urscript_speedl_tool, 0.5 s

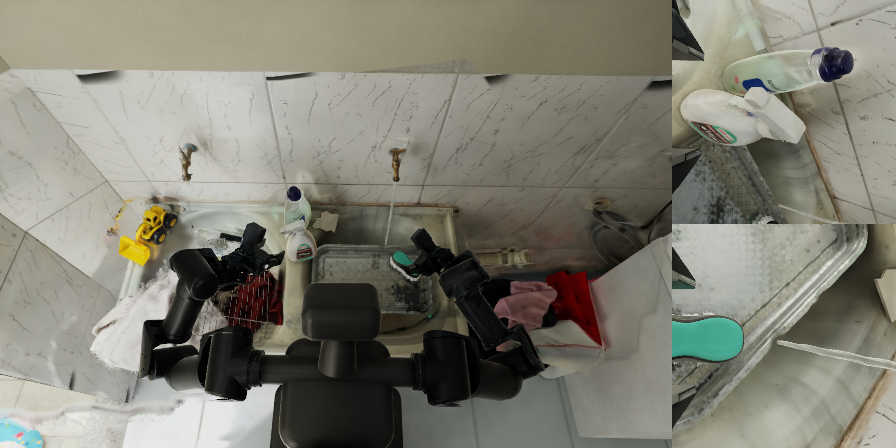R 255 1292 576, -43 80 42, 69 -1 73, 71. L -198 1119 538, 41 65 64, 83 3 -55, 66. Camera 1326, 0 87 49, 100 0 0

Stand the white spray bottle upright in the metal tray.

speedl(in_tool([0.097, 0.015, -0.090, -0.03, 0.31, 0.04]), a=5) # right
rq_move(83) # right
speedl(in_tool([0.060, -0.008, 0.000, -0.30, -0.11, 0.27]), a=5) # left
rq_move(96) # left
